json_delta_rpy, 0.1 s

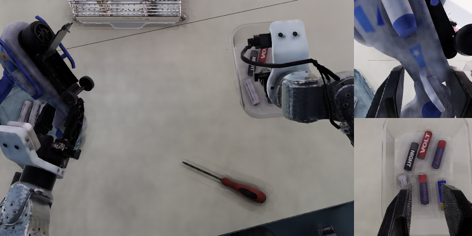R 341 -172 77, 58 -14 -81, -15 -99 6, 30. L 349 161 114, 89 -45 -2, -42 -84 35, 40. Camera 87 50 700, 33 -7 -94, -22 -98 0

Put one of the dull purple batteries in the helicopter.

{"right": {"position": {"x": 10.1, "y": -5.8, "z": -5.9}, "rotation": {"roll": -0.7, "pitch": 1.3, "yaw": -4.0}, "grip": 0.30}, "left": {"position": {"x": 0.8, "y": -10.5, "z": -0.1}, "rotation": {"roll": -3.5, "pitch": -1.0, "yaw": 0.4}, "grip": 0.00}}
